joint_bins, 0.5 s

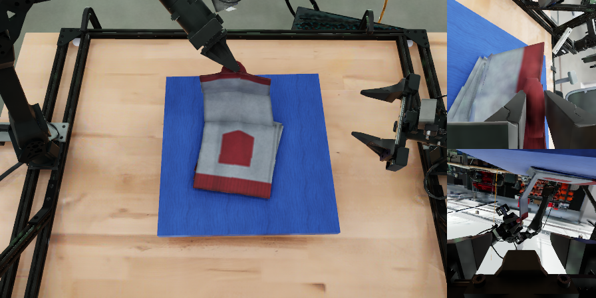R joints 14 0 0 0 27 -7, 29 -223 191, 25 97 -3, -96 25 -15, 80. L joints 31 105 94 -50 51 -4, 93 23 252, -53 -65 -54, -68 -5 73, 12. Camera -309 22 801, 39 2 -92, 2 -100 -2

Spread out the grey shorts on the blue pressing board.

128 128 128 128 128 128 255 137 138 121 134 137 137 0
